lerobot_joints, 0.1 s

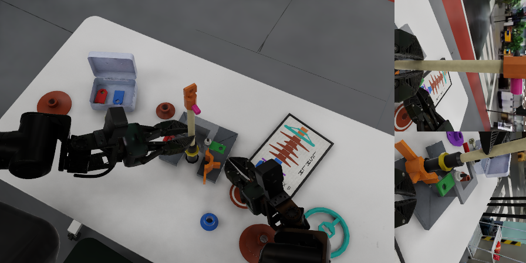R joints -15 -29 20 -88 -12 17 45, 524 -106 55, 45 76 -47, 86 -51 0, 5. L joints -31 48 -61 -116 51 13 20, 497 -2 158, 73 -61 -31, -64 -77 0, 16. Camera 157 -213 954, 40 22 -89, 49 -87 0
{"right_j1.pos": -15.0, "right_j2.pos": -29.1, "right_j3.pos": 20.4, "right_j4.pos": -87.6, "right_j5.pos": -11.8, "right_j6.pos": 17.5, "right_j7.pos": 45.5, "right_grip.pos": 5, "left_j1.pos": -30.7, "left_j2.pos": 48.2, "left_j3.pos": -60.7, "left_j4.pos": -116.2, "left_j5.pos": 50.9, "left_j6.pos": 13.2, "left_j7.pos": 19.7, "left_grip.pos": 17}

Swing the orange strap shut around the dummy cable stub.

{"right_j1.pos": -15.5, "right_j2.pos": -27.4, "right_j3.pos": 21.5, "right_j4.pos": -86.7, "right_j5.pos": -11.0, "right_j6.pos": 17.6, "right_j7.pos": 44.4, "right_grip.pos": 5, "left_j1.pos": -31.7, "left_j2.pos": 47.4, "left_j3.pos": -60.3, "left_j4.pos": -114.8, "left_j5.pos": 51.2, "left_j6.pos": 13.4, "left_j7.pos": 18.9, "left_grip.pos": 1}
